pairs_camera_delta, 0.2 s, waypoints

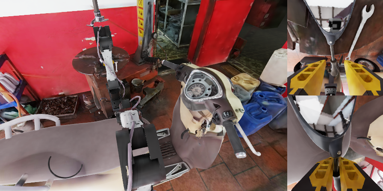R -15 200 743, 28 48 83, 89 -44 -5, 10. L -299 -270 1194, 2 68 73, 93 -28 24, 42. Camera 718, 0 -71 -70

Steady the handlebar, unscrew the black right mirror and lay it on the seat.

R: position x=+0 y=+6 z=-1 rotation rx=-1.8 ry=-0.2 rz=-0.4 grip=-10 | L: position x=-2 y=+4 z=-5 rotation rx=-2.2 ry=-3.3 rz=-1.7 grip=-1
